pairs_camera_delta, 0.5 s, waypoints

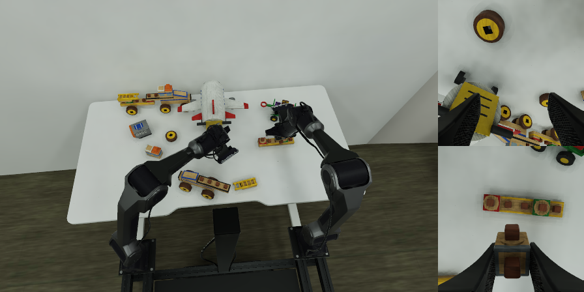R 241 -41 1016, -4 27 96, 98 -17 9, 31. L -33 -15 1002, -14 7 99, -80 58 -15, 69. Camera 1007, -1 -50 -87

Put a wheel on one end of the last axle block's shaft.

R: position x=+0 y=-1 z=-1 grip=-31 | L: position x=+62 y=+37 z=+70 rotation rx=-0.2 ry=+1.0 rz=+18.2 grip=+1
